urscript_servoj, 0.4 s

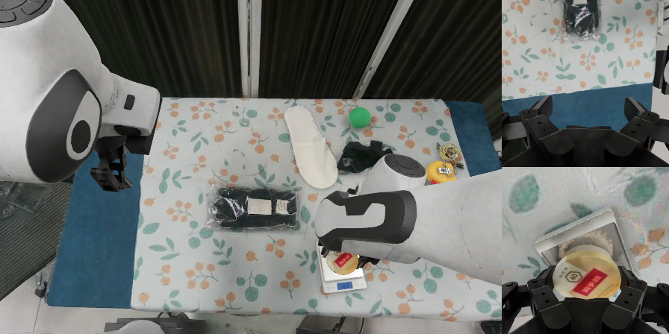R joints 19 0 -10 -168 16 148 -36, 240 -195 39, -33 9 -94, -26 -97 0, 72. L joints 0 -41 0 -153 -1 113 46, 332 243 319, 1 -1 -100, -100 3 -1, 85. Camera 96 25 864, 40 2 -92, 7 -100 2
servoj([0.3311, 0.0052, -0.1687, -2.9251, 0.2769, 2.5896, -0.6248]) # right
rq_move(40) # right
servoj([-0.0064, -0.7125, -0.0074, -2.6740, -0.0168, 1.9668, 0.8054]) # left
rq_move(0) # left

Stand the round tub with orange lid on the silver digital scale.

servoj([0.3310, 0.0050, -0.1728, -2.9221, 0.2756, 2.5862, -0.6257]) # right
rq_move(144) # right
